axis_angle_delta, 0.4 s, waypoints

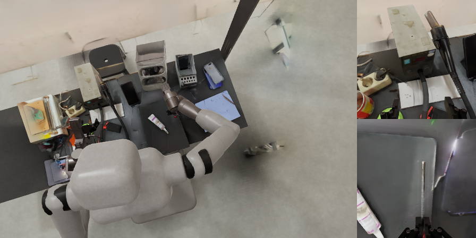R 327 -227 84, 0 0 -100, 11 -99 0, 4. L 362 238 223, 81 -11 -58, -14 -99 -1, 70. Camera 1 -172 1449, 20 -5 -98, -25 -97 0

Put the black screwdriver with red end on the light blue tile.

right position: -4.1 -14.4 0.0; rotation: 0.92 0.38 0.13 0.2; gripper: 0.0
